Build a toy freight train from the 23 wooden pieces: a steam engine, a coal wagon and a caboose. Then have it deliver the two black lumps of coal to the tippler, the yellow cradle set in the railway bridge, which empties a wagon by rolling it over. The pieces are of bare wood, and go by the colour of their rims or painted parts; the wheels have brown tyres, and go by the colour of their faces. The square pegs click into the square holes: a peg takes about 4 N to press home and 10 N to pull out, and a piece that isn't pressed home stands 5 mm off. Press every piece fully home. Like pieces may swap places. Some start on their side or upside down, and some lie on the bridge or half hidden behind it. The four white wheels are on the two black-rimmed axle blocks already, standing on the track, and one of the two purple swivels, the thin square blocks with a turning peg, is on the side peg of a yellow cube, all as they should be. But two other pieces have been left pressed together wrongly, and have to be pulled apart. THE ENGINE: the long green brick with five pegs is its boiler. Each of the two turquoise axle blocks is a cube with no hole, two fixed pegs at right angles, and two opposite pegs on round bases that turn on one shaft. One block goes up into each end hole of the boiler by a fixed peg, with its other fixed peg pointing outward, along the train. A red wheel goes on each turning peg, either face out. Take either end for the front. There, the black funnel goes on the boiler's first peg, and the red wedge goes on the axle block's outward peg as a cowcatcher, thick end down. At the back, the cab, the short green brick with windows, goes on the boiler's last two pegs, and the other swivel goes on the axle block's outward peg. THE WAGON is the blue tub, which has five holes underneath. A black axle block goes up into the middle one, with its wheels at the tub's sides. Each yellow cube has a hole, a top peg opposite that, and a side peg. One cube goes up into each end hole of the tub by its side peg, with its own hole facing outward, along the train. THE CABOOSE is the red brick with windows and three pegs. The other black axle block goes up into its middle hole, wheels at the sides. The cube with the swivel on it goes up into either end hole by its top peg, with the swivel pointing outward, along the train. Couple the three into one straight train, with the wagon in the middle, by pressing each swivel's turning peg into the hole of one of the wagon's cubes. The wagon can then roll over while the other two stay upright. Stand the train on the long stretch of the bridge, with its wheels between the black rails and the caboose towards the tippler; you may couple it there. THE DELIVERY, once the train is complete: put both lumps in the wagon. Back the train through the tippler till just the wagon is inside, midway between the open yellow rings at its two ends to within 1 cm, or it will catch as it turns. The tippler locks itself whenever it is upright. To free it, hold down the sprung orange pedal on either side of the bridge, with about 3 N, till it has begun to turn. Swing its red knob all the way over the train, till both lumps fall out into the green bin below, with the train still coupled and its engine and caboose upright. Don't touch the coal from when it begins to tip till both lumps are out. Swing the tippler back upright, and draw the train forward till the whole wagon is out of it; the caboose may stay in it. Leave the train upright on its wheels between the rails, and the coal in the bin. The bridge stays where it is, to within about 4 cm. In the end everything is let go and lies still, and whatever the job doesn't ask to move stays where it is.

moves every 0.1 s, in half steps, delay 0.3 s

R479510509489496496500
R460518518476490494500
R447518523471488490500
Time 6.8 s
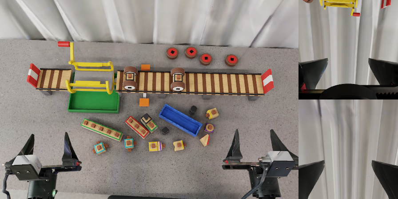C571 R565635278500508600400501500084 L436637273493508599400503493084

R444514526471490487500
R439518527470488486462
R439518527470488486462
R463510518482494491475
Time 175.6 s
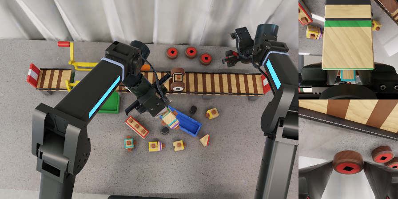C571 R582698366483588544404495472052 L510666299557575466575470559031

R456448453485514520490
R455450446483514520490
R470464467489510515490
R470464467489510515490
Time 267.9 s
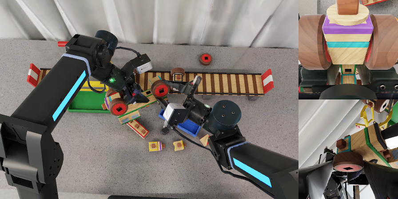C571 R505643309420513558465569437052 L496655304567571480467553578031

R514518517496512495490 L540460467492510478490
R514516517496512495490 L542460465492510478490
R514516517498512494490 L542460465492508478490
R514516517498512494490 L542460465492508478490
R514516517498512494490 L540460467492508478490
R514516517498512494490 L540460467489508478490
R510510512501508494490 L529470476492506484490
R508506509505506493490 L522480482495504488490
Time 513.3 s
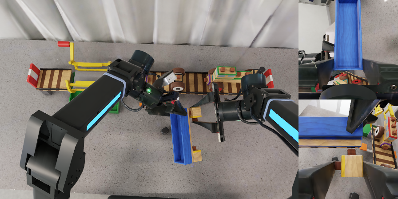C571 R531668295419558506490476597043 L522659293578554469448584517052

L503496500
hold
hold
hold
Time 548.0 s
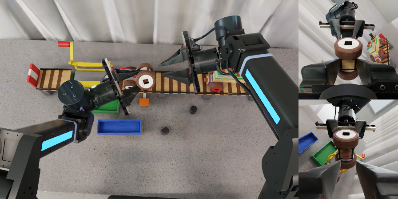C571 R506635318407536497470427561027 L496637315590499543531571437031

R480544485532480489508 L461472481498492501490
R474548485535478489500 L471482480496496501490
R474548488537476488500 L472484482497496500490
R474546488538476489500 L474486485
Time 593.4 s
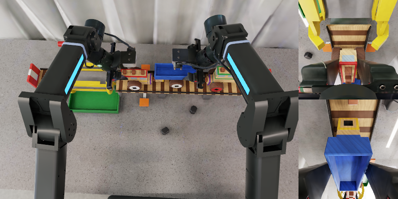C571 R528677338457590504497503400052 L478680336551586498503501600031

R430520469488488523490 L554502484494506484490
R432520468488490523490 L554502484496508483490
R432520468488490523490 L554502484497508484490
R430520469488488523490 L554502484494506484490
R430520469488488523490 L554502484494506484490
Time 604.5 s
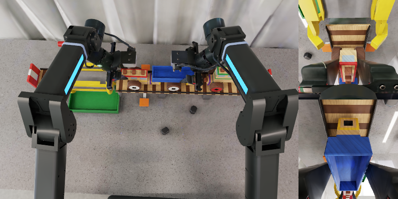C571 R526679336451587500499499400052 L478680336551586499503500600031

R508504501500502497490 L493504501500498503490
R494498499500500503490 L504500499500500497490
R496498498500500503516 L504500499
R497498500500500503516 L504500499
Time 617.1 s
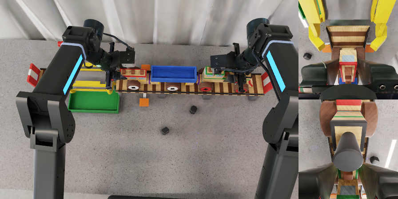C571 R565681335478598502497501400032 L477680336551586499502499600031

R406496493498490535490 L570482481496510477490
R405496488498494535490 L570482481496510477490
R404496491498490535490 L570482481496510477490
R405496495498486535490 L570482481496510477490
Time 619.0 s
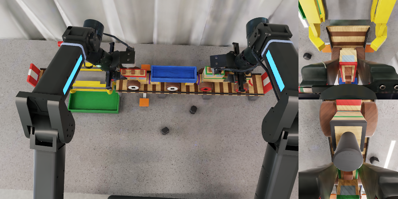C571 R565681336478598501498501400032 L477680336551586500502499600031

R494498499502496512490 L513496497
R499496498501498507490 L509498498497502497490
R504498499499498506490 L504498499
R507498499 L500498500500500500490
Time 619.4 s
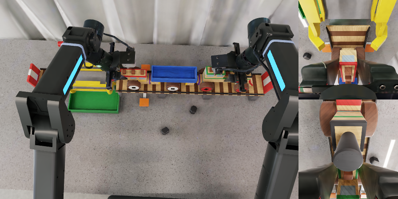C571 R566681336477597501499501400032 L477680336551586500502499600031

R510496500501498504490 L496500501
R514498498 L496500501
R517498499 L494500502
R519498497 L493500501
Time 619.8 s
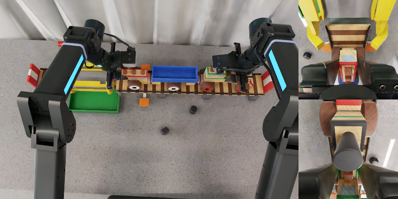C571 R567681336476597501499501400032 L478680336552585499503499600031

R514498498 L491500502
R510498500 L490500500
R507498499 L490500500
R507498499 L490500500
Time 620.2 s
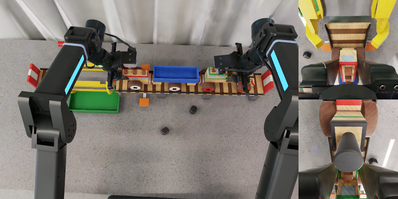C571 R568681335476597501500501400032 L479680336552585499503499600031

R506498501 L490500500
R506498501 L491500502
L493500501
hold
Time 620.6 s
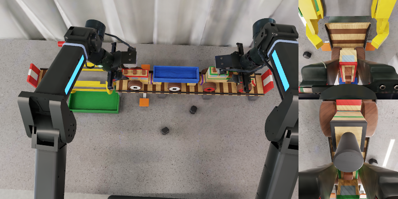C571 R569681335475597501500501400032 L478680336553585499503499600031

hold
hold
hold
R497500500 L499500498
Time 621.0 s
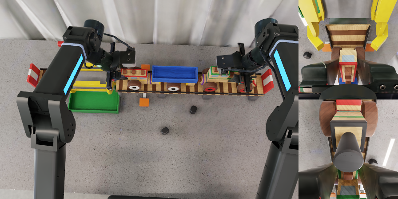C571 R569681335475597501500501400032 L478680336552585499503500600031

L500500497500498500490
R489500499
R480500498
R477500498
R479500499
R487500500
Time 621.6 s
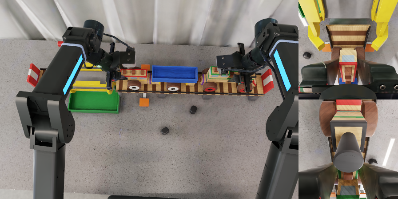C571 R569681335475597501500501400032 L477680336552585500502499600031

R490500500
R490500498
R492498496
R492498494
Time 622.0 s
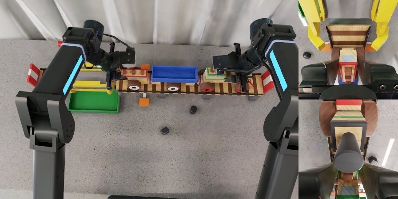C571 R566681335475597501501501400032 L477680336552585500502499600031

R492500491
R491500492
R491500489
R492500491
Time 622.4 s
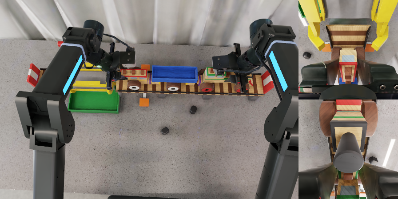C571 R566681335475597502501502400032 L477680336552585500501499600031

R491500492
R491500495
R492500499
R491500505
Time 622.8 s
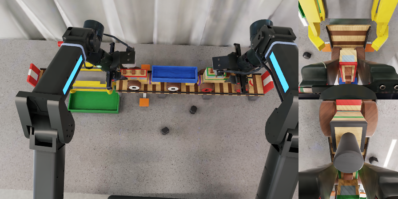C571 R566681335475597503500503400032 L477680336552585500501499600031

R492500509
R491498508
R492498506
R493498501
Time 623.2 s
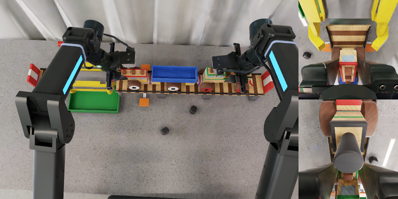C571 R566681335475597501500501400032 L477680336552585500501499600031

R493498495
R492498496
R492498496
R485500497 L504500499500502497490
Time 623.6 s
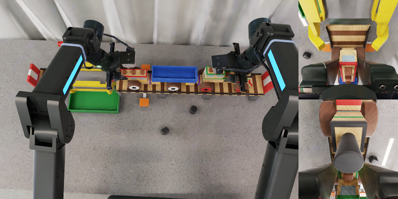C571 R565681335475597500500500400032 L477680336552585500501499600031

R477500498498500504490 L508498501
R464500501498496507490 L517496499499504493490
R454498501499494511490 L527494495500504490490
R442498496499496514490 L540490492500506487490
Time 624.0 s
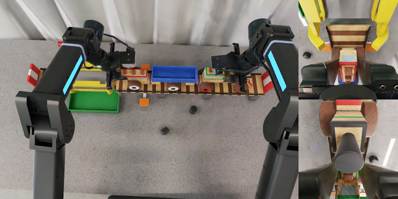C571 R565681335475597501500501400032 L477680336552585500502499600031

R437496493500498518490 L548488492498508486490
R434496492499500521490 L554486489499508483490
R431496495498496523490 L558486488499508480490
R427496496498490525490 L564484486499508477490
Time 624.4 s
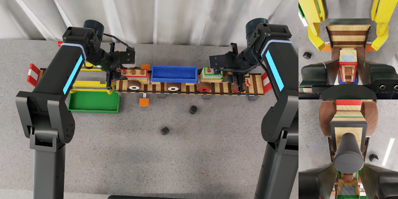C571 R563681335475597501500501400032 L477680336552585499502499600031

R421496498496488527490 L568482485498510476490
R421496498499488527490 L568482485498510476490
R421494493499492527490 L568482485498510476490
R421494490499498527490 L569482487498510476490
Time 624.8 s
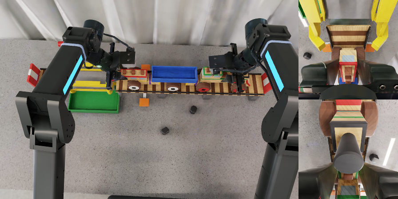C571 R563681335475597501500501400032 L477680336552586500502499600031

R421494493499494527490 L569482487498510476490
R422494497499490527490 L568482485498510476490
R421496496499490527490 L568482485498510476490
R421496496499492527490 L568482485498510476490
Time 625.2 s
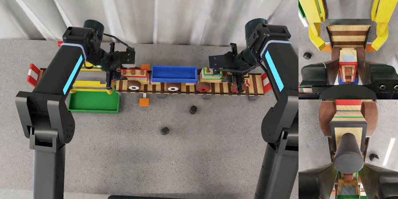C571 R563681335475597501500501400032 L477680336552586500502499600031

R422494494499492527490 L568482485498510476490
R421496493499492527490 L568482485498510476490
R421496493499492527490 L568482485498510476490
R422494494496492527490 L568482485498510476490
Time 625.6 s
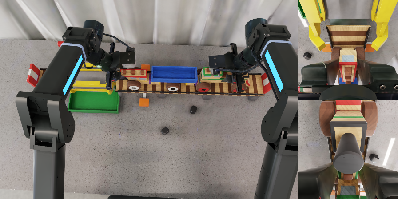C571 R563681335475597501500501400032 L477680336552586500502499600031

R421496493496492527490 L568482485498510476490
R422496494499492527490 L568482485498510476490
R421494496499492527490 L568482485498510476490
R421494493499492527490 L568482485498510476490
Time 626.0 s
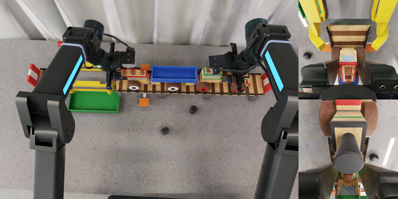C571 R563681335475597501500501400032 L477680336552586500502499600031

R421496493499492527490 L568482485498510476490
R445496496500494518490 L549486490499508483490
R465496498499496511490 L532490494500504487490
R479498499499498508490 L520494496499502493490
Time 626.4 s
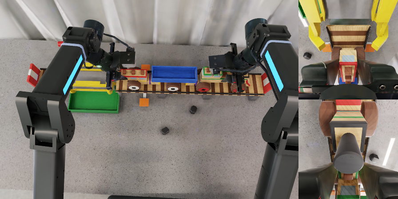C571 R563681335475597501500501400032 L477680336552586500502499600031

R490498500501498504490 L512496498501502494490
R498498501500500500490 L503498500500500497490
R506498501 L498500501500500500490
R506500501500500497490 L496500501
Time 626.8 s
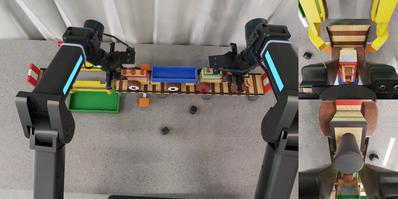C571 R563681335475597501500501400032 L477680336552586500502499600031

R511500501501500494490 L491502502500500503490
R517500499501502492490 L487502503501498504490
R523502499500502490490 L481504505501498507490
R528502500500502487490 L477506506501496507490
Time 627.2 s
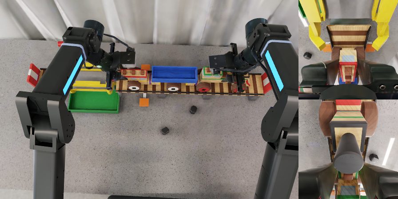C571 R563681335475597501500501400032 L477680335552585499502499600031

R531504500500502487490 L474508506500496510490
R530502499500502487490 L475508505502496509490
R528502500500502487490 L475506505502496509490
R528504500500502487490 L477506506502496509490
R528502500500502487490 L477506506500496510490
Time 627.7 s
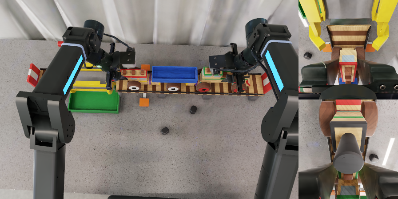C571 R563681335475597501500501400032 L477680335552586499502499600031

R528502500500502487490 L477506506500496510490
R528502500500502487490 L477506506500496510490
R528502500500502487490 L477506506500498510490
R527502498500502487490 L478506505499498508490
R527502498500502487490 L478506505502498509490
R526504500500502487490 L478506505502498509490
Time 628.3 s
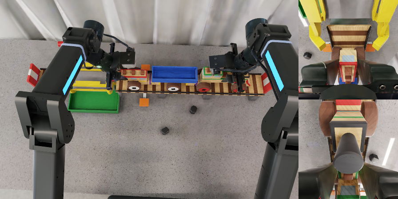C571 R563681335475597501500501400032 L477680335552585499502499600031

R526504500500502487490 L478506505502498509490
R526502500500502487490 L478506505502498509490
R510500500501502494490 L491504502501498504490
R496498501500500503490 L506500501502500499490
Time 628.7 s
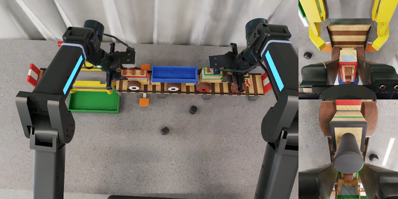C571 R563681335475597501500501400032 L477680335552585499502500600031

R496498501500500503516
R497498500501500502516
R497498500501500502514
R484496500 L508500501
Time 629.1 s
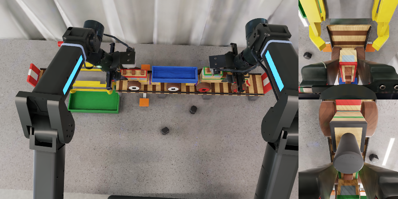C571 R563681335475597501500501400032 L477680335552585500502499600031

R476494499501498507500 L510500502
R475494498499498508500 L510498502
R480494498499498508500 L508498501
R489496499 L508500501
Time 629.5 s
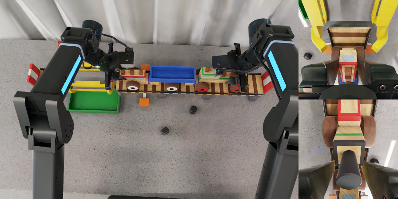C571 R567682336478597502499501400046 L476680335551586500501500600031

R494498499 L507500499
R502478496 L507500499
R509458495 L504500499
R514442483
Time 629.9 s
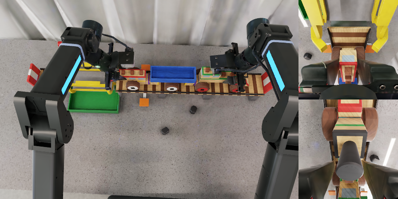C571 R564681336475597501500501400046 L476680335551586500501499600031

R515436472
R510442453
R504454439
R502464446
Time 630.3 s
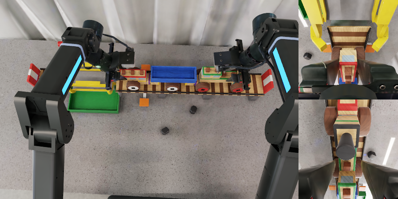C571 R565675335474597501500501400046 L477680335551586500501499600031

R499472446502494496500
R494478437503490495500
R486496449507480489500
R480512473511472485500
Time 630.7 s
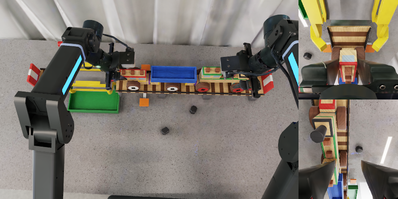C571 R566664323474597500500500400046 L477680335551586500501499600031

R475530492512464483500
R475536498513462481500
R476536499513460481500
R474536500515460480500
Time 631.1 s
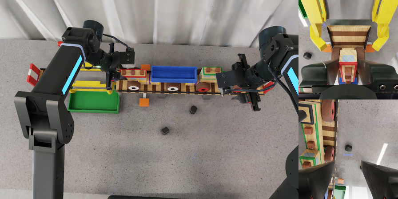C571 R562664314479598500514503401046 L477680335552586500501499600031

R474536500515460480500
R474536500515462480500
R474534500513462481500
R473534502513462481500
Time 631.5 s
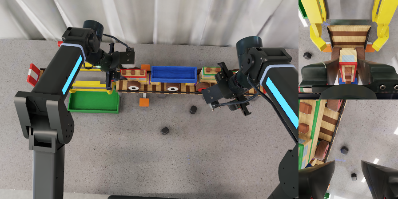C571 R556671312488599503538507408046 L477680335552586500501499600031

R473534502515460480500
R473536502515460480500
R474534503515462480500
R474534503513462481500
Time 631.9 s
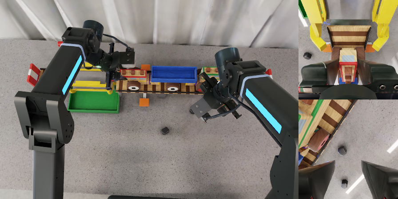C571 R550679310497600507560507421046 L477680335552586500501499600031

R476532502513464481500
R477532501512466483500
R488522505507478486500
R492520506507484489500
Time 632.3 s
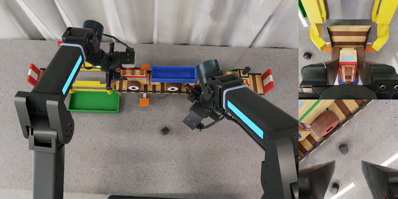C571 R544685309505599515579505439046 L477680335552586500501499600031

R495520504507486489500
R493520501505486491500
R497518503504490492500
R502518506503494495500
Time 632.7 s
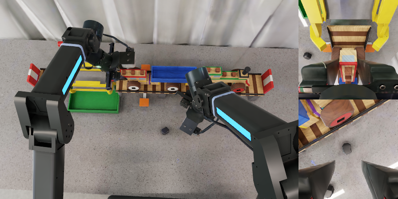C571 R540689308508598519587503450046 L477680335552586500501499600031

R504518505503496495500
R504518505503496495500
R502518506503496495500
R504514505501496494500
